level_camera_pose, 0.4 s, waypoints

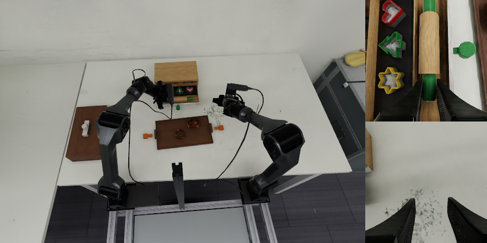R 210 826 586, 12 72 68, 98 0 -18, 39. L -90 869 624, 43 87 25, 6 25 -97, 17. Camera 954, -1 87 49, 100 1 0
R552707397512572568598500482039 L478717406543587525506525403017

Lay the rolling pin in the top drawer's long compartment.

R552707397512572568598500483040 L478719407544586526507526404001
